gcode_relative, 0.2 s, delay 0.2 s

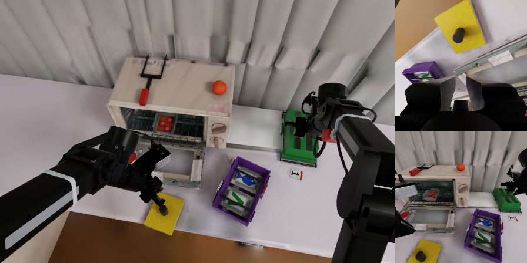R 529 -282 85, 35 -3 -93, 7 100 0, 32. L 273 135 142, 20 -41 -89, 62 76 -20, 16. Camera 47 -2 793, 53 8 -84, 14 -99 0

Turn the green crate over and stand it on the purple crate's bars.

T1 G91 G1 X2.2 Y-0.1 Z-7.9 A0.0 B0.0 C0.0 S30.8
T2 G91 G1 X0.0 Y0.0 Z0.0 A0.0 B0.0 C0.0 S16.2
